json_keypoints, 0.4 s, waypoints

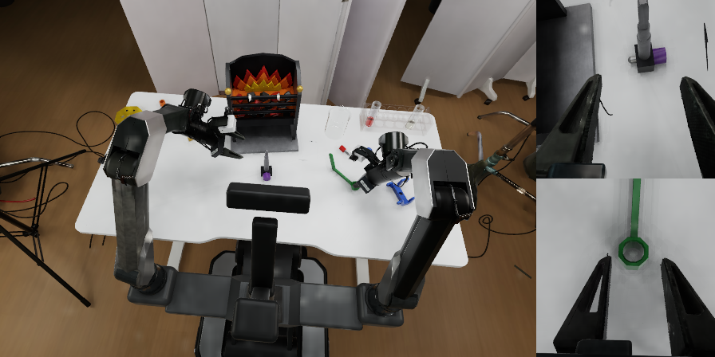R 344 -276 51, 25 28 -93, 74 -67 -1, 37. L 376 111 146, 8 -80 -59, -99 -3 -10, 59. Camera -163 -15 902, 50 3 -87, 8 -100 1
{"right": {"points": [313.8, -309.9, 162.1, 322.6, -256.6, 51.2, 364.8, -294.9, 50.8]}, "left": {"points": [366.1, 206.8, 217.8, 337.0, 109.6, 142.5, 415.2, 112.0, 150.4]}}

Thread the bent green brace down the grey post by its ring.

{"right": {"points": [309.6, -314.0, 158.9, 320.5, -261.8, 47.7, 362.1, -301.6, 48.0]}, "left": {"points": [365.8, 206.5, 218.1, 336.4, 109.4, 142.7, 415.2, 111.7, 150.7]}}
